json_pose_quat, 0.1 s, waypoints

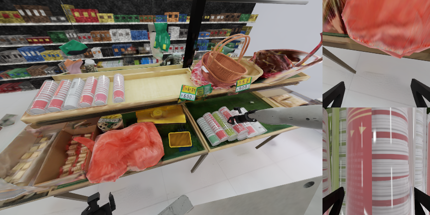R 368 -809 180, 46 -15 -87, -31 -95 0, 89. L 376 294 130, 78 6 -62, -2 -99 -12, 89. Base. Head -28 42. Camera 177 27 858, 65 -35 -67, -47 -88 0
{"right": {"position": [0.368, -0.809, 0.180], "rotation": [0.040, 0.955, -0.154, 0.249], "gripper": 0.089}, "left": {"position": [0.376, 0.294, 0.130], "rotation": [0.051, -0.899, 0.036, -0.433], "gripper": 0.089}, "base": [0.000, 0.000, 0.000], "head": [-0.489, 0.737]}

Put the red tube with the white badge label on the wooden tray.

{"right": {"position": [0.372, -0.812, 0.173], "rotation": [0.041, 0.955, -0.154, 0.250], "gripper": 0.082}, "left": {"rotation": [0.054, -0.899, 0.036, -0.432]}, "head": [-0.488, 0.737]}
